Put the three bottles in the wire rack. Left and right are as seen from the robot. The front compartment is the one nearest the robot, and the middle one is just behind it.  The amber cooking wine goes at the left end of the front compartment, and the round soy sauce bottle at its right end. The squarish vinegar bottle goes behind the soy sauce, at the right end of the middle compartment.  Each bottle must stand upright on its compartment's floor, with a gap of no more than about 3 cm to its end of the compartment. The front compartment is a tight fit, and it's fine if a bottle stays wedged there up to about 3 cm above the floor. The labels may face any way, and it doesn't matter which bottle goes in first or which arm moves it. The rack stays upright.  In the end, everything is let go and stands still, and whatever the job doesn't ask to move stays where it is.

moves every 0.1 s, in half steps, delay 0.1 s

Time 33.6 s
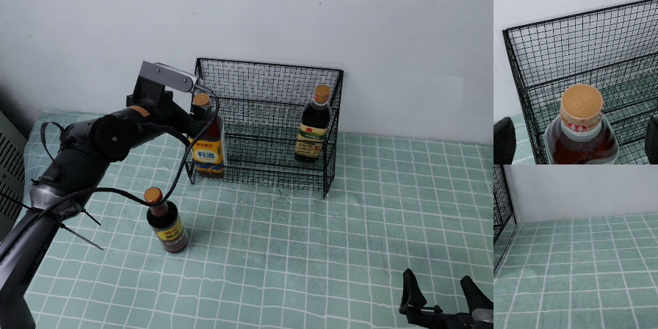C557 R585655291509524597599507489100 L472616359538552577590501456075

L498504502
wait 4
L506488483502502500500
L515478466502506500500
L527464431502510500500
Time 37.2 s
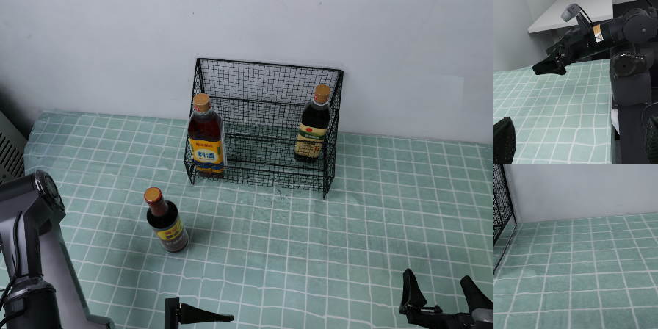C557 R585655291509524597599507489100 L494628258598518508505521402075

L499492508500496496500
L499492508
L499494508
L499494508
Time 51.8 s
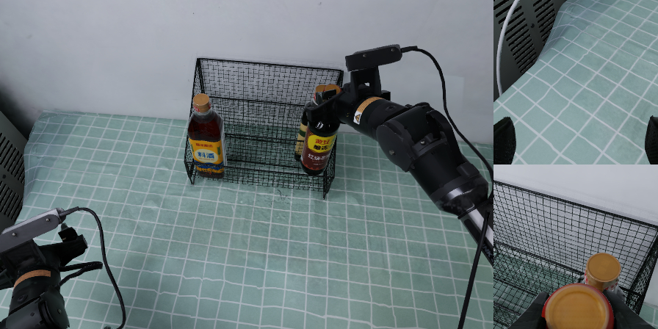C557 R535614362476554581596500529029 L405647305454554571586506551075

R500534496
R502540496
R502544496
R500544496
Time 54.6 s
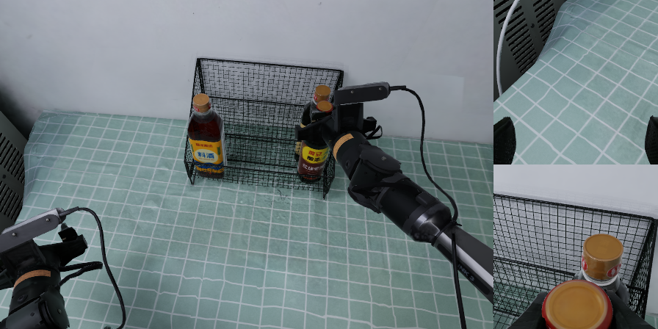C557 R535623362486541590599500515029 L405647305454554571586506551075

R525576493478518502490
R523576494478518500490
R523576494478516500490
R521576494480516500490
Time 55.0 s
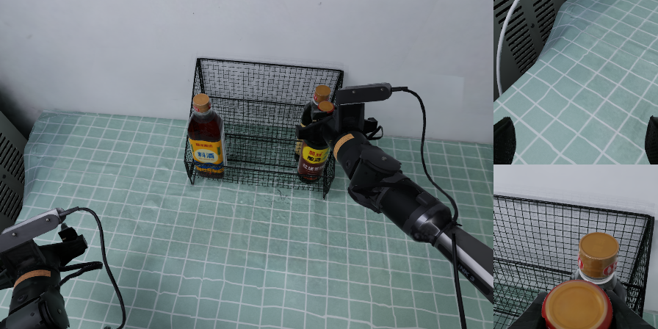C557 R535624362487541590599501514029 L405647305454554571586506551075

R521576494480516500490
R519576494480514500490
R519574494480514500490
R518574494480514498490
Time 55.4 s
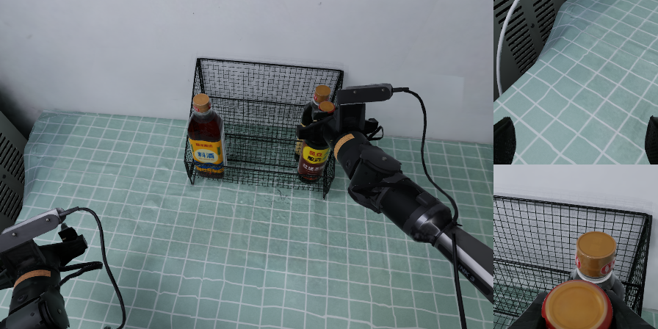C557 R536624362488541590599502513029 L405647305454554571586506551075

R518574496480514498490
R518574494480514498490
R518576494480512498490
R500500500500500500490
hold
R502508500
R502508500
R502506500498502500540
R502504500498502500540
R504504500498500496539
R506498503503498488519
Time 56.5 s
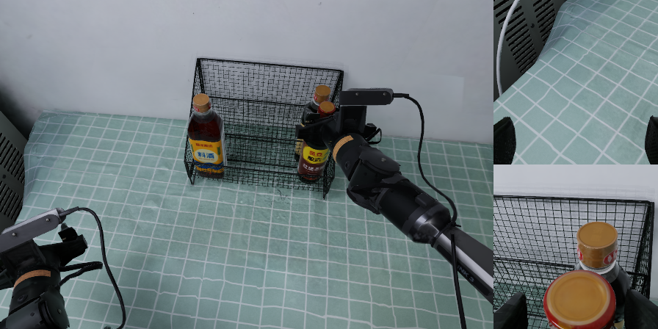C557 R535625361487543589599510510063 L405647305454554571586506551075

R509486493504492483500
R512476483504488483500
R514456460506480483500
R517436446509474485500
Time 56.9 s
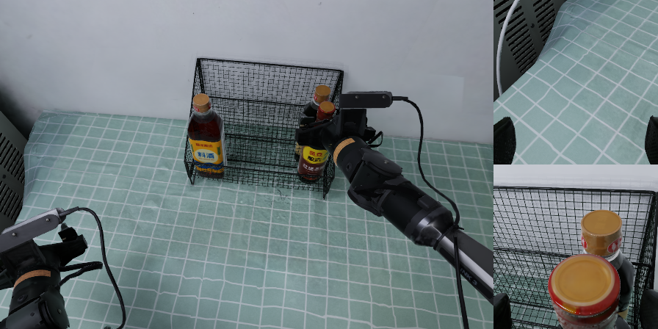C557 R535626359484545588599510512074 L405647305454554571586506551075

R519424432511470485500
R520418424511466485500
R518424424509466485500
R517430426511468485500
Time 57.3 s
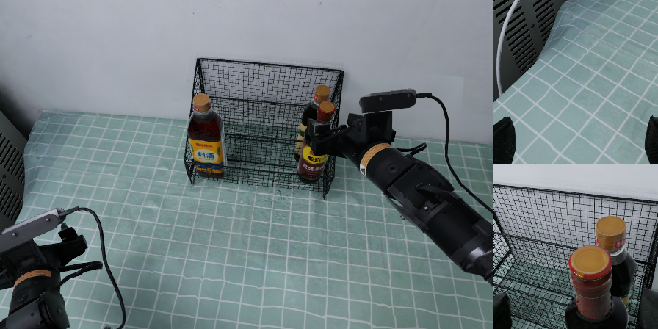C557 R536615347471544585596511527074 L405647305454554571586506551075

R516446440508474483500
R515460452508478483500
R513476473506486483500
R511482487508490483500
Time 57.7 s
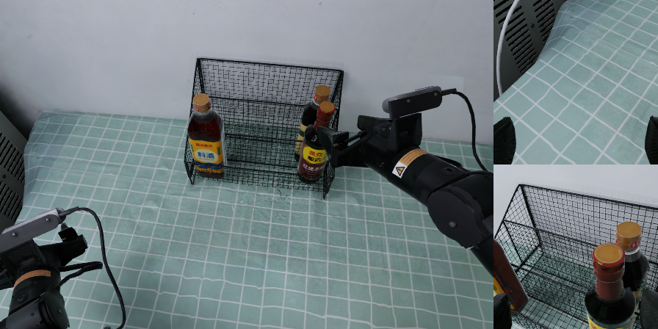C557 R537607338460543581592512539074 L405647305454554571586506551075

R512486497508494483500
R514486499511496485500
R512484501511496485500
R512484501511496485500
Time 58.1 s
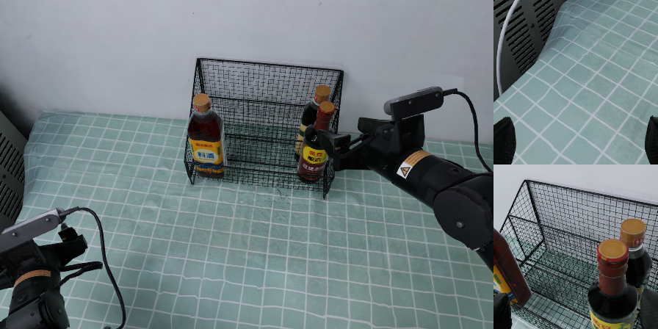C557 R537607337459544580591511540074 L405647305454554571586506551075

R510486501509498487500
R506488499505498491500
R504492500
R502496500
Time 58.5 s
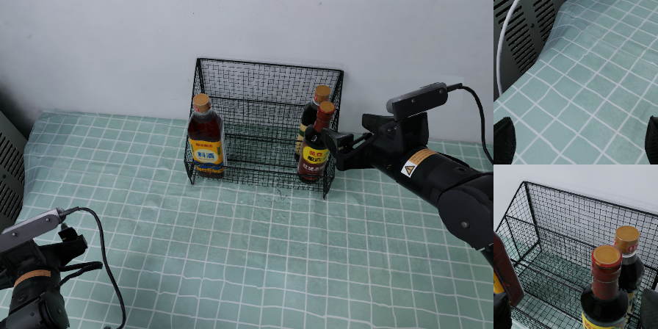C557 R538606337460543581591505542074 L405647305454554571586506551075

hold
hold
hold
hold
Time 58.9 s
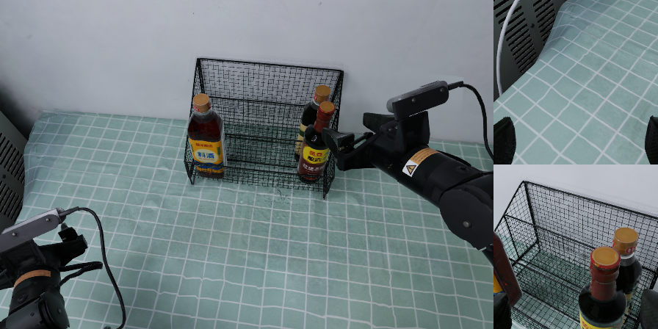C557 R538605337460543581591504542074 L405647305454554571586506551075

hold
hold
hold
hold
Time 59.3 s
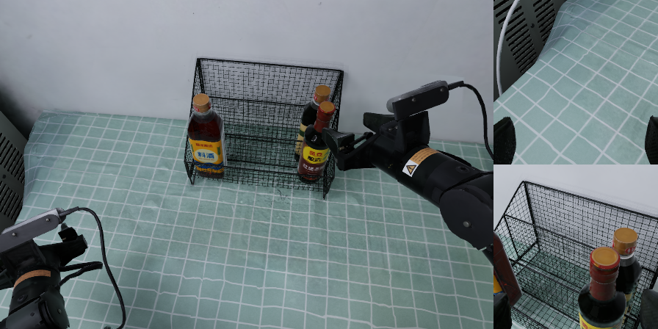C557 R538605337460543581591504542074 L405647305454554571586506551075

hold
hold
hold
hold
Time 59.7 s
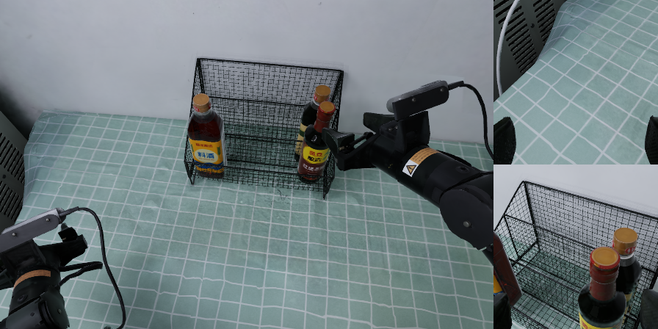C557 R538605337460543581591504542074 L405647305454554571586506551075

hold
hold
hold
hold
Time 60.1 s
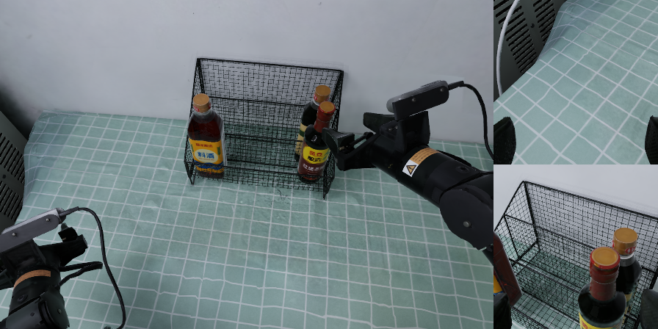C557 R538605337460543581591504542074 L405647305454554571586506551075

done
